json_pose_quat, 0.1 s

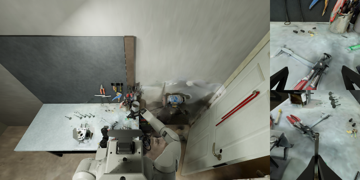R 583 28 106, -15 92 -36, 99 16 2, 5. L 445 230 139, 93 -4 -37, -3 -100 2, 89. Camera -65 -46 1344, 66 -1 -75, -1 -100 1
{"right": {"position": [0.583, 0.028, 0.106], "rotation": [0.427, -0.528, -0.632, -0.374], "gripper": 0.005}, "left": {"position": [0.445, 0.230, 0.139], "rotation": [0.017, 0.827, -0.009, 0.562], "gripper": 0.089}}

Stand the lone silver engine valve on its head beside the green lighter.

{"right": {"position": [0.576, 0.033, 0.095], "rotation": [0.440, -0.549, -0.568, -0.427], "gripper": 0.000}}
